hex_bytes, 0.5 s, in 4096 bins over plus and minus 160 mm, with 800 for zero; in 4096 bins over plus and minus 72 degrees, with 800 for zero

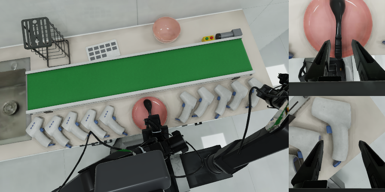R 555 765 209, 27 87 41, 85 -1 -52, 54. L 41 760 70, -10 76 64, 99 -2 17, 35. Camera 855, 0 97 25, 100 0 0

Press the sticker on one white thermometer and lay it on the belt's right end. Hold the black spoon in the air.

6BD825A9A8147F37E07DB6A1804A077F880080DADD
